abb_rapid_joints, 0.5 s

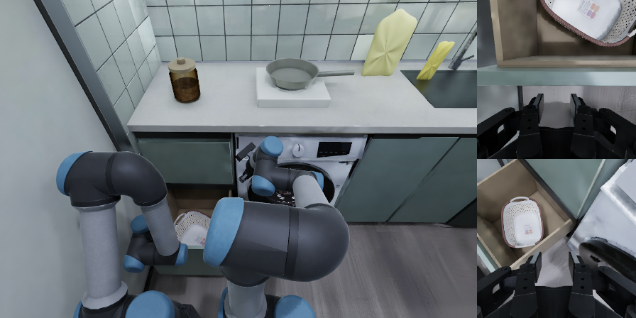R joints -189 -85 121 -139 -69 -58, 534 -57 677, 27 32 -91, 78 -63 1, 35. L joints -179 -51 150 -190 -90 1, 305 340 383, 2 0 -100, 0 -100 0, 35. Camera -126 -66 1496, 68 4 -73, 4 -100 -2
T_ROB_R: MoveAbsJ [-188.7,-85.0,120.9,-139.4,-69.0,-57.7], vmax, fine, tool0;
T_ROB_R: g_MoveTo 34.8;
T_ROB_L: MoveAbsJ [-178.8,-50.6,150.2,-190.3,-90.0,1.1], vmax, fine, tool0;
T_ROB_L: g_MoveTo 34.7;

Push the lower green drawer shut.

T_ROB_R: MoveAbsJ [-189.7,-87.0,118.7,-136.2,-67.2,-58.3], vmax, fine, tool0;
T_ROB_R: g_MoveTo 35.0;
T_ROB_L: MoveAbsJ [-178.9,-45.1,147.6,-196.5,-90.1,1.1], vmax, fine, tool0;
T_ROB_L: g_MoveTo 35.1;
